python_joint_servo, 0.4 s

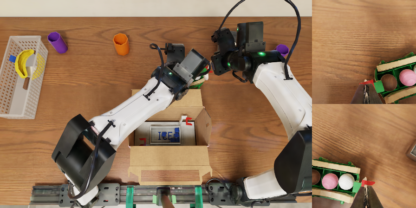R joints 6 99 76 -32 -13 -17, 445 -176 158, 53 27 -81, 44 -90 -1, 3. L joints -45 111 89 -36 -28 -36, 401 -25 153, 66 2 -75, 1 -100 -2, 3. Camera 61 33 788, 33 -1 -94, 0 -100 1
right.servo_j([0.102, 1.730, 1.329, -0.555, -0.226, -0.295])
right.gripper.move(0.003)
left.servo_j([-0.784, 1.938, 1.548, -0.622, -0.486, -0.625])
left.gripper.move(0.003)

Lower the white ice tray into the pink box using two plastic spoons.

right.servo_j([0.122, 1.725, 1.329, -0.555, -0.192, -0.251])
right.gripper.move(0.000)
left.servo_j([-0.795, 1.974, 1.625, -0.662, -0.492, -0.641])
left.gripper.move(0.000)
